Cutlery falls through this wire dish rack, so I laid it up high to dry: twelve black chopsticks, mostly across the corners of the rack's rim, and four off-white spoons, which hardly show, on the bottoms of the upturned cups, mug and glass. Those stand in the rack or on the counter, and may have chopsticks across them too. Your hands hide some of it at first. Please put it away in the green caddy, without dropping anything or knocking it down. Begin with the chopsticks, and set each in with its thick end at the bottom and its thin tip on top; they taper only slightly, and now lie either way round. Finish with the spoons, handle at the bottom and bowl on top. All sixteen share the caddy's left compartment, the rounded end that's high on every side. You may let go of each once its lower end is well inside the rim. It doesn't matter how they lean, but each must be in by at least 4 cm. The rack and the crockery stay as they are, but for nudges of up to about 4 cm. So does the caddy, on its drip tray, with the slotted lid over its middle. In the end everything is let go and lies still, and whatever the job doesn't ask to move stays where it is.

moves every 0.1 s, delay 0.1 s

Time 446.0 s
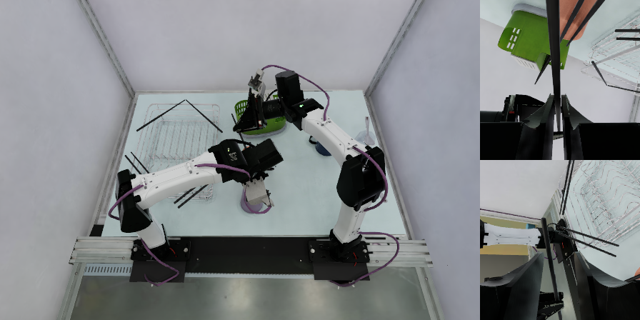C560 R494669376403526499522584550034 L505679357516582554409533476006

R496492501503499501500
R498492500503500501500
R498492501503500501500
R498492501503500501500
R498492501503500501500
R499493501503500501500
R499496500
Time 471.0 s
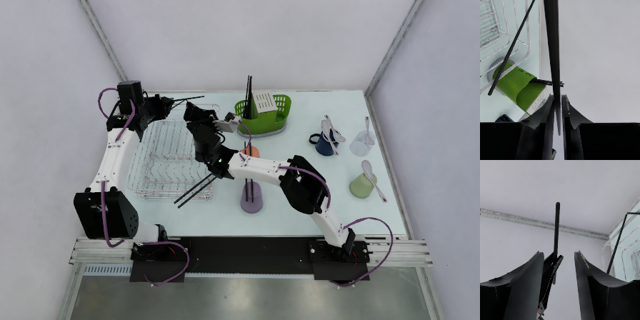C560 R459666397491492599522597510034 L437670406508555583486418556006

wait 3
R499499504500500501500
R499498509501501501500
R499496517502502503500
R499493526503504505500
R503490530503505505500
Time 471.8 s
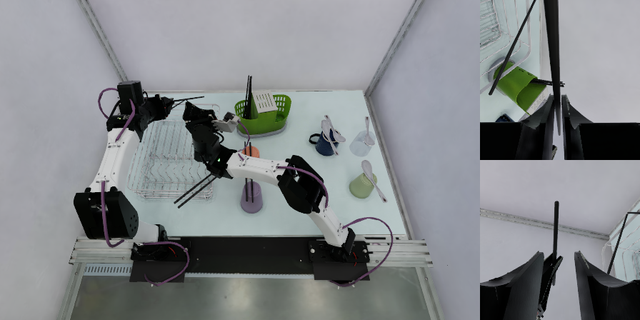C560 R458667398492492599522597510034 L437670406508555583486418556006

R505488529503505506500
R506489522503504505500
R504490516502503504500
R503493510501501502500
R502494506
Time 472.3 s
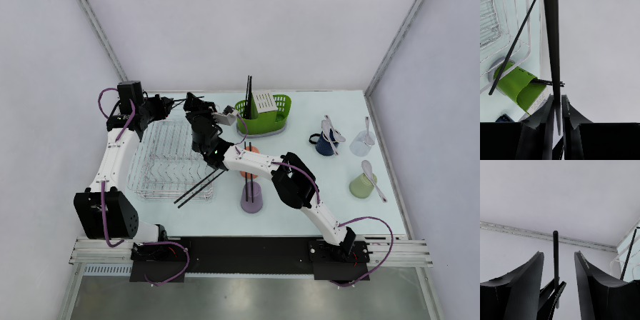C560 R458665407497489599518598511034 L437670406508555583486418556006

R503494505
R503494505
R503494505
R503494505
R502494504
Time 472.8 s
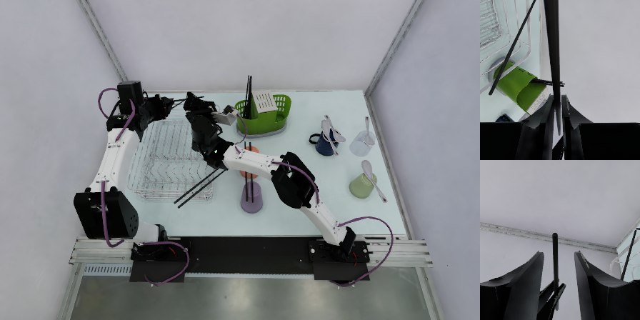C560 R459666408498489599518598511034 L437670406508555583486418556006

R501495502
R498498500
R497500499
R497500499
R497500499
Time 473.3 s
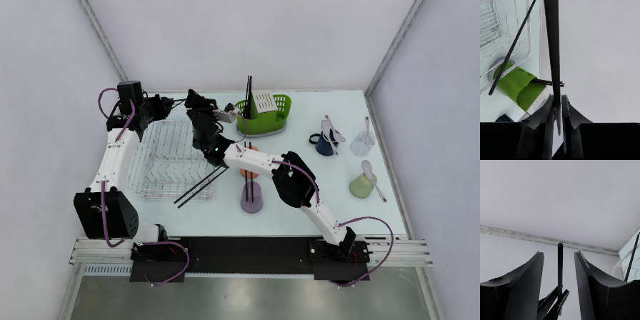C560 R460664409499489599517598511034 L437670406508555583486418556006

R498501499
R498501499
R499501499
hold
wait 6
R499501499500500500467
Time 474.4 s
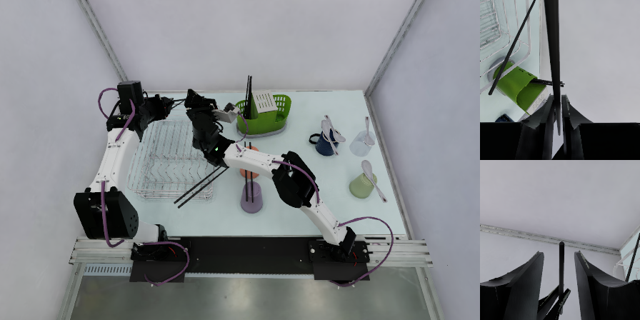C560 R459664409498488599517598512034 L437670406508555583486418556006

R499501499500500500467
R500501499500500500479
hold
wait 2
L500501500500500501530
L500501500500500501530
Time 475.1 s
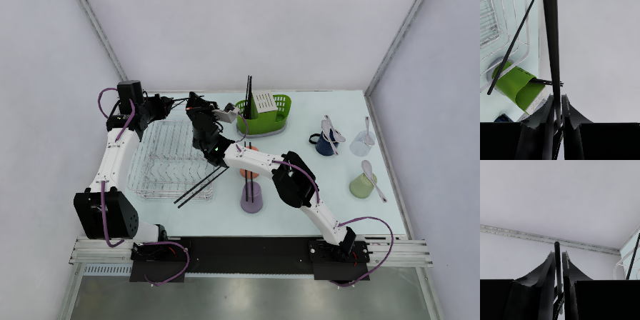C560 R459664409499489599516598511006 L437670406508555583486418556006

L500501500500500501526
hold
hold
hold
hold
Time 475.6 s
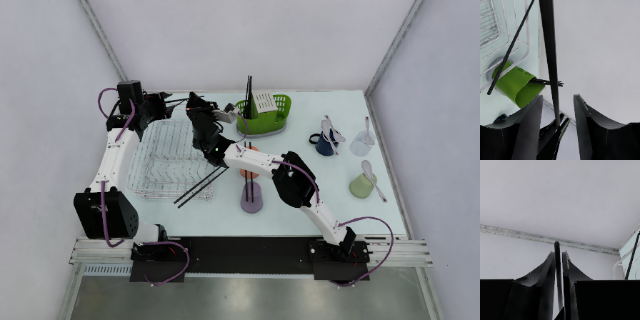C560 R459664409498489599517598511006 L437670406508555583486418556034

L499499498
R500498500 L499498496501500500500
R499496502503499500496 L497496480502502505500
R498494503504498500496 L495495464502504511500
R498505514506496492496 L504502449499513523500
R499519526506494484496 L512513443495521534500
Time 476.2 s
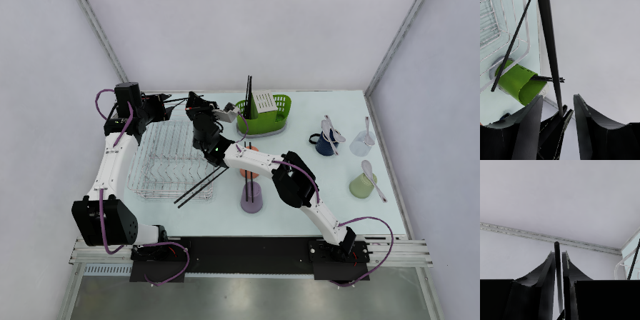C560 R459663409497486599517598514006 L437666400508552585492415553034

R513538546504490467496 L519530447490530543500
R527551562501487453496 L524546451484536548500
R546527551499482445496 L523553453482541550500
R555494532498478442496 L520550453483544550500
R558450503502476446496 L518542455485547548481
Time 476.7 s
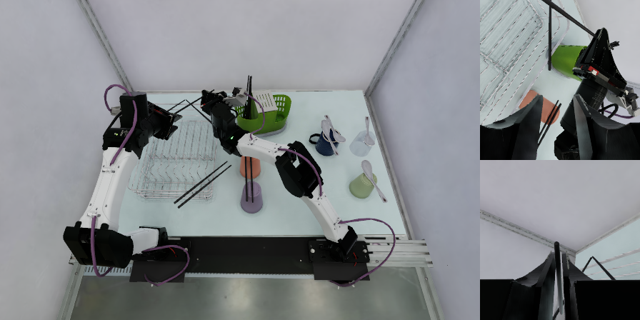C560 R469680427480493598556581517006 L446671382513561578552429548034

R558403482510474452496 L517537456486549546481
R558384475518475460496 L515537458486551543486
R559392477522478462496 L513539458486552542500
R556426493520484466496 L512539458486553539500
R555458506517489469496 L512536459486555537500
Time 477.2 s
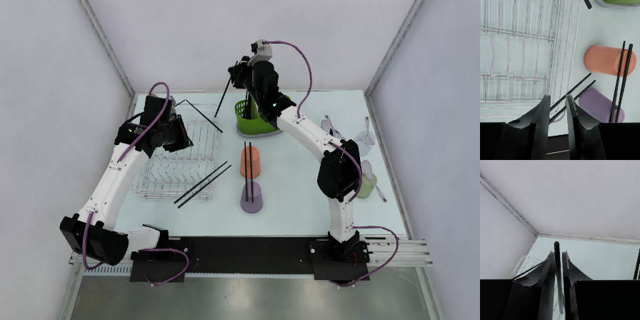C560 R491652427456499590580544540006 L455680369520576561594467510017

R538494512508493476496 L512534462486554533500
R520512512502494483496 L511533464485553530500
R505509506501496490496 L510533469485546526500
R498504504501497495496 L509532472484540523500
R498500503 L506533480484529519500
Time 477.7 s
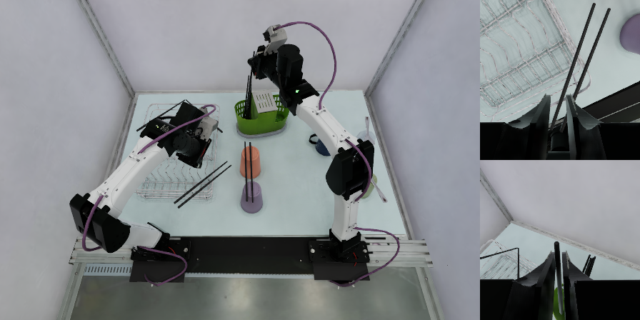C560 R507648432448503585584516551006 L463690356521591536586500449017

R500495502 L504534486484520516500
R500491501 L500528491486511512500
R501490501 L497522493489505509500
R501490501 L496513493492502506500
R501490502 L496507493494501504500
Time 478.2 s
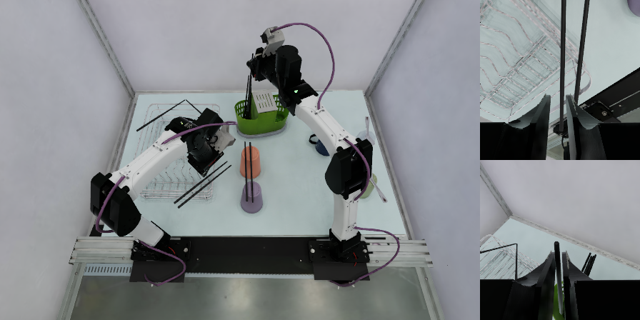C560 R506650432446505584584513553006 L466701353513598518569504428017

R501490502 L496506492494500504500
R501492501 L496506492494500504500
R501497501 L496506492494500504500
L496506492494500504500
L497506493495500503500
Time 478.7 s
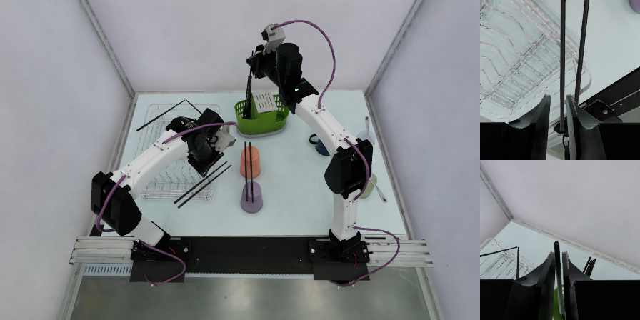C560 R506647432446503584584513553006 L466701353512598517569504427017

L498503495497500502500
L499501497
L499500498
hold
hold
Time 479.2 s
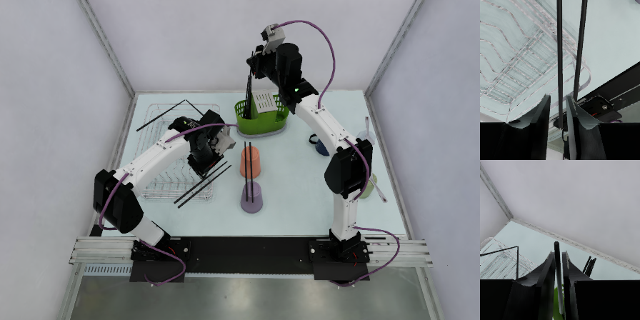C560 R506648432446504584584513553006 L465703351509599512568503427017

hold
R501501503 L500507499497500502500
R501503506 L500514498495500504500
R499518510497501499496 L500524499491500506500
R496532514495501498496 L500532499489500508500
R495547517492501497496 L500530499489500508500
R494556519491501496496 L499526498490500507500
R495553517491501496496 L499517498494500504500
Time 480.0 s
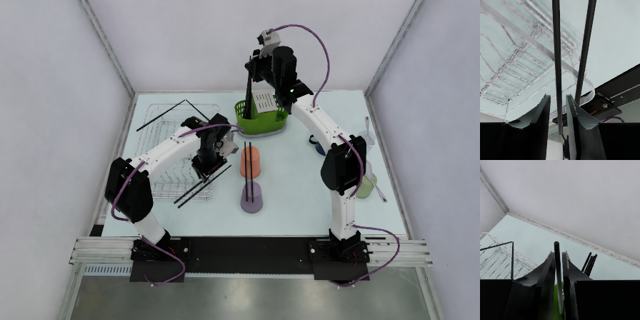C560 R504658436446510584584514552006 L466711351501600501568500427017

R496547514492501497496 L499510499497500502500
R499533510494501498496 L500505500
R500521506497501499496 L500504500
R502508503499501500519 L500504499499500501483
R502500502500501501519 L500504499499500501483
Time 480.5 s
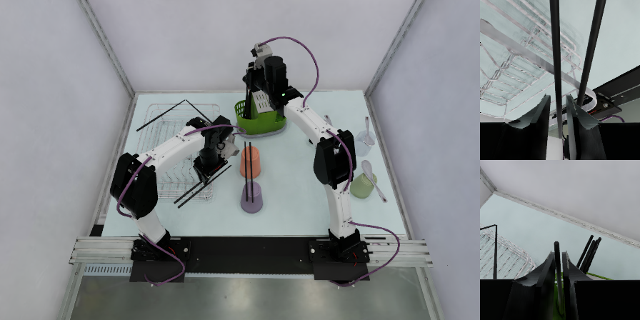C560 R502675440447521582585515551006 L466713351499600498568499427013

R502498502500501501517 L499504499499500501491
R502498502 L500504500499500501495
R502498502 L499504499499500501495
R502500501 L499503499499500501495
R502501501 L499503499
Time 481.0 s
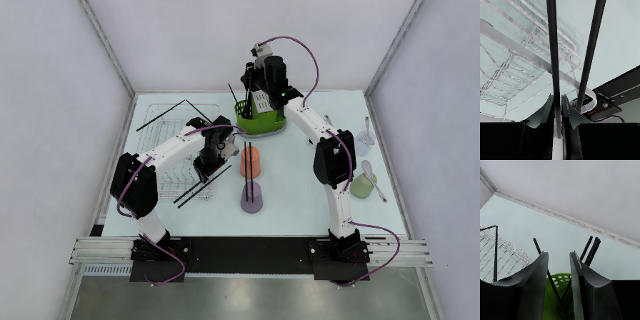C560 R502674441447520582585515551023 L466714351499600498568499427006

R503500499 L499501499500500500495
R504499498 L499498499501500499495
R510490492501499500500 L500484500507499495495
R516483487 L500470501512499491495
R532467506506503502500 L503447509522498484495
R546447526512507503500 L507426517531496478495
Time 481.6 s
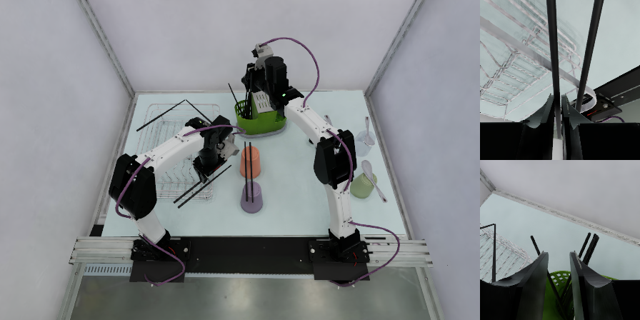C560 R503676441448522582585516550023 L466712351501600501568500427006

R553433521517509504500 L514410534538492472495
R552430510519510503500 L522401549542489467495
R546471502512508499500 L530399565544486462495
R542495500508506497500 L532400573544484458495
R537503503507504497500 L535402577542484455495
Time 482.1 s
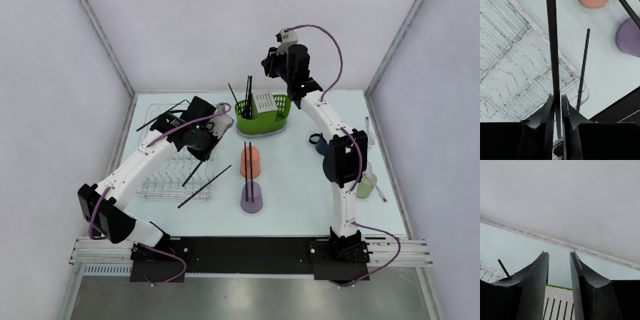C560 R521663449457511590590514541023 L471687361526589538573507432006

R535506505507504497500 L538399579542486451495
R526497503507502498500 L539397579542489449495
R515489499508500499500 L538396577543492449495
R504483496508498499500 L536413574539498455495
R500483494507498499500 L535428572536502461495
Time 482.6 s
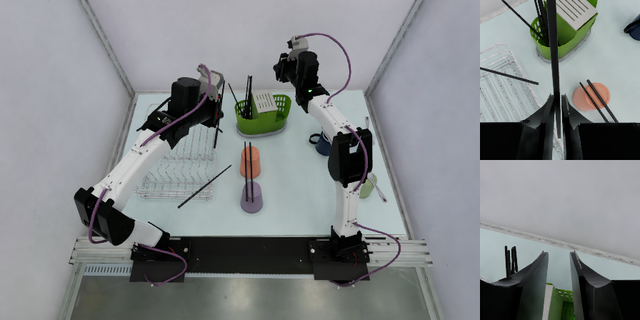C560 R533671452464512593593512534023 L484662390550542576585493448006

R500484493506498499500 L535455574531506473495
R500485493505498499500 L533473573527508482495
R500486493505498499500 L528486563522508490495
R500486493505498499500 L523487554520507494495
R500485493505498499500 L513476537518505495495
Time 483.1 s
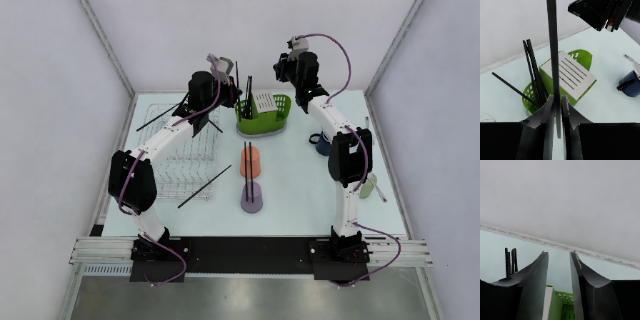C560 R533671452464510593593512535023 L499669418559519578580484443006

R500483494505498499500 L507469526517504496495
R500483496504499500500 L501462515515502496495
R500490498 L497461511514501496495
L495459509514501496495
R500506502 L495459508514500496495
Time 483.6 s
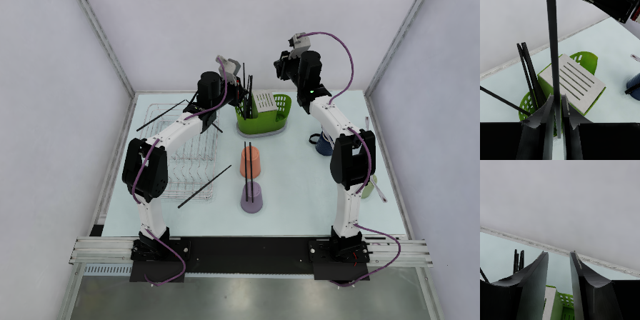C560 R533665450462505592592509537023 L503676425562518576578486439006

R500508502 L494459508513500495495
R500508502 L493459508513500495495
R500508502 L494459508513500495495
R500508502 L494459508513500495495
R500507502 L494461508512499496495
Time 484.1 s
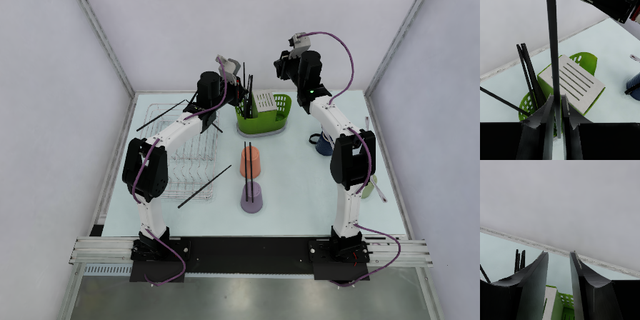C560 R533665450462505592592509537023 L503674425563516576578486439006

R500507502 L496467505510500496495
R500507501 L499480500506500498495
R500507501 L500493497
R500506501 L500498496
R500506502 L500500496
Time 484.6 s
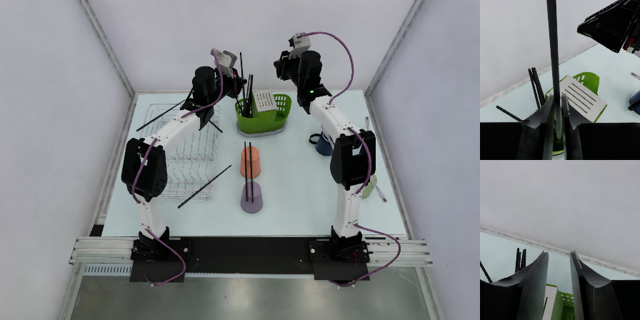C560 R533665450462505592592509537023 L502666428563506578578490438006

R500505502 L500500496
R500504502 L500500496
R500503501 L500500496
L500500496
R500498500 L500500497
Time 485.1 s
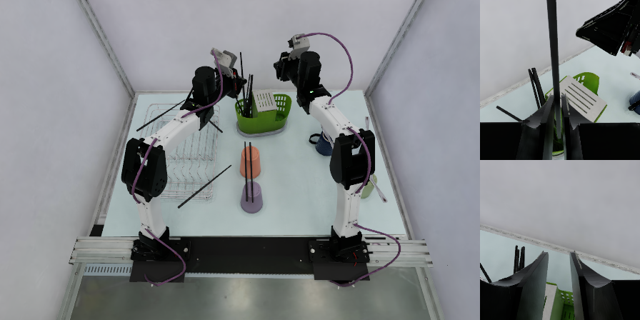C560 R533667450462507592592509537023 L502666428563505578578490438006

L500502497
L501505498
L501507499
R500498500 L501506500
L500505500
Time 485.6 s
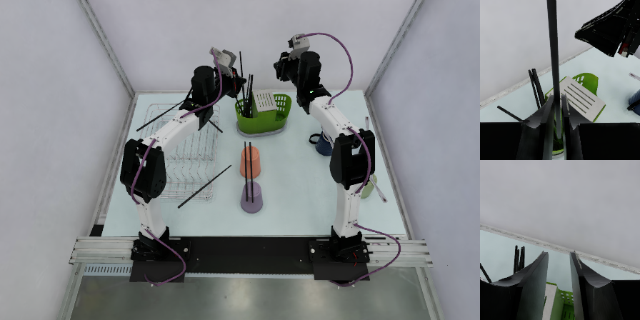C560 R533667450462507592592509537023 L501664428563505578578490438006

L500503501
L500502501
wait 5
L500506502499500500495
L501510504498500501495
L503522507496500502495
L505533510494500503495
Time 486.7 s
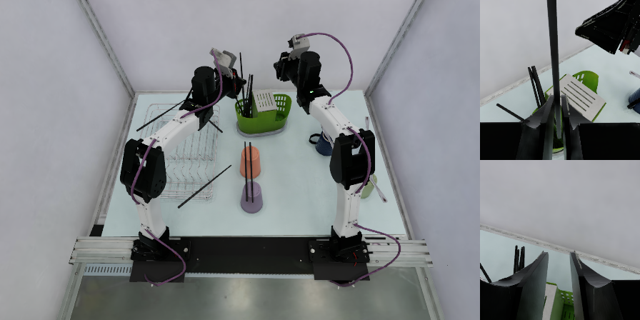C560 R533667450462507592592509537023 L501665427563506578578490438006

L506548513491500504495
L507562515489500505495
L507564515489500505495
L506559512490500505495
L505546509492500503495
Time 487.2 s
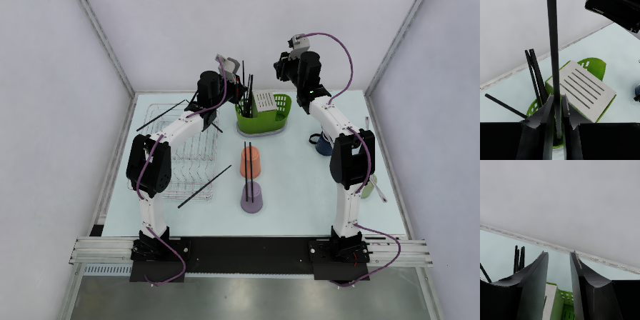C560 R533667450462507592592509537023 L503678430562515577578488439006

L504536507494500503495
L503527505495500502518
L502522504496500502518
L501519504497500501516
L501518504497500501500
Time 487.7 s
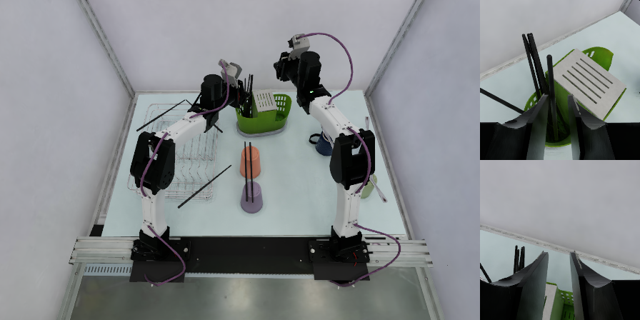C560 R533667450462507592592509537023 L503685431562519576578487439021

L502518504497500501500
L502518503497500501500
L502516503
L499511501
L497503498499500501500
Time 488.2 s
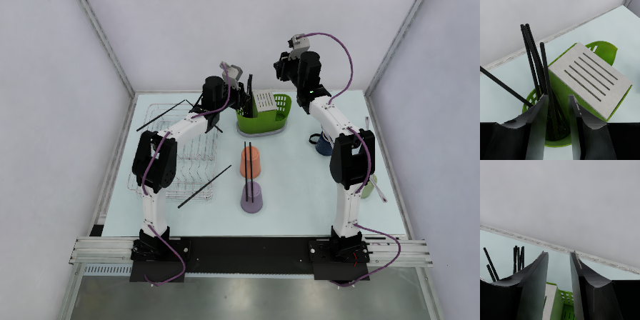C560 R533667450462507592592509537023 L504689432562522576579486440021

L487502486495498504500
L479503476491496508500
L470496454485495514500
L464478439484494518500
L464465425483497522500
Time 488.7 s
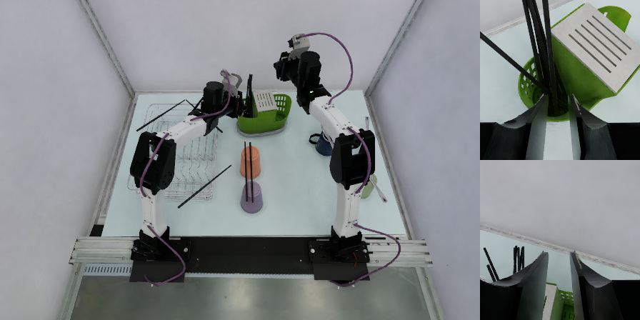C560 R533667450462507592592509537023 L499698425557538572581485444021

L465468416481499524500
L471489409475504528500
L472504408470506530500
L471511408469509532500
L469512406469511533500
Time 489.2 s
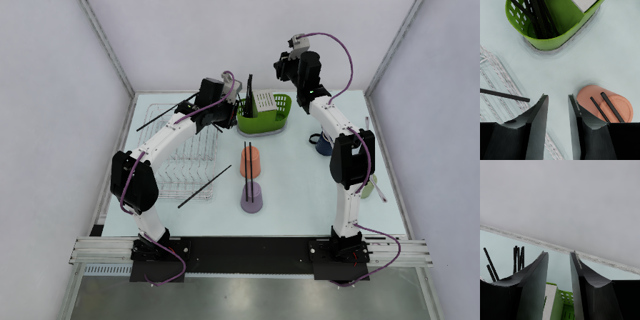C560 R533667450462507592592509537023 L491690398545568558583493444021

L469509407472513532500
L471507411475514530500
L474510423478514527500
L477512435480513524500
L482514457484509519500
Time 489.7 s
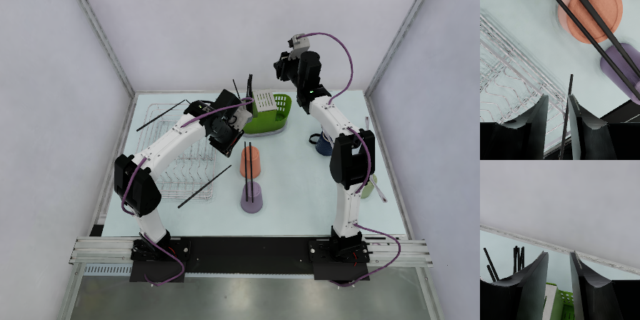C560 R533667450462507592592509537023 L486696368524594525573499432021

L487519474486506516500
L490517487490503513500
L492511493493502510500
L494500495497502506500
L495493495500502503500
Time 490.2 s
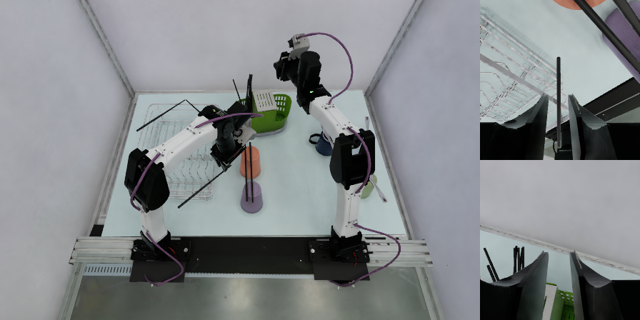C560 R533667450462507592592509537023 L483705360510599509569499428021

L495491496
L495491496
L495491496
L495491496
L496491496
L497492497
L497494498
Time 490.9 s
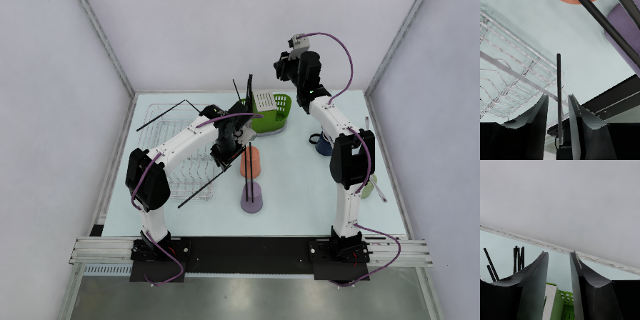C560 R533667450462507592592509537023 L483704360508599508568500427021

L498496499
L499496499
L500496500
L500497500
L500498500
